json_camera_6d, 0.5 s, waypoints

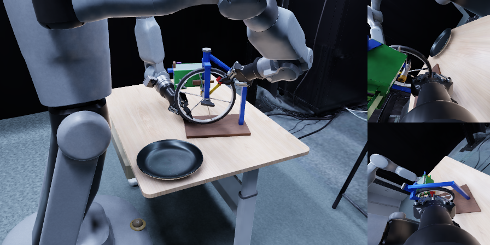R 132 -143 1116, -58 13 80, 70 58 41, 9. L 24 -14 1205, 50 64 -58, -54 76 38, 14. Camera 628, -1 -87 -49
{"right": {"position": [0.132, -0.143, 1.116], "rotation": [0.415, -0.805, 0.424, 0.701, 0.580, 0.415], "gripper": 0.009}, "left": {"position": [0.024, -0.014, 1.205], "rotation": [-0.682, -0.123, -0.721, -0.535, 0.756, 0.377], "gripper": 0.014}}

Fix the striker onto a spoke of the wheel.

{"right": {"position": [0.136, -0.139, 1.118], "rotation": [0.418, -0.804, 0.423, 0.698, 0.583, 0.417], "gripper": 0.000}, "left": {"position": [0.024, -0.014, 1.205], "rotation": [-0.682, -0.123, -0.721, -0.536, 0.756, 0.377], "gripper": 0.000}}
